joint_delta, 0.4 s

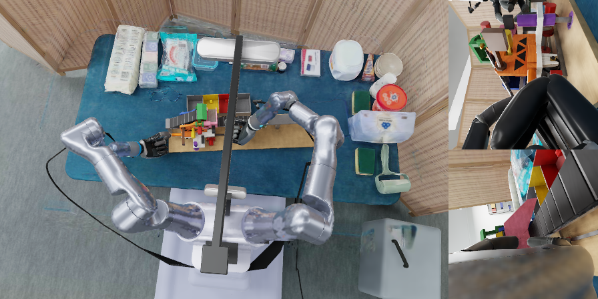R joints 78 -87 31 -57 133 56 -53, 395 29 120, 49 85 -21, -21 -12 -97, 12, tips -10 102 112, -23 122 132, -28 81 85, -45 82 78, -63 85 73. L joints -52 -70 31 -79 107 46 -180, 345 252 72, 70 -70 9, 8 -5 -100, 13, tips -6 94 115, 14 113 144, 16 84 79, 34 89 74, 51 87 66. Camera -70 -10 1304, 29 3 -96, 9 -100 0

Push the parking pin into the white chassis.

R515453510576520539498499t500500500 L500500500500500500500498t500500500i500500500m500500500l500500500
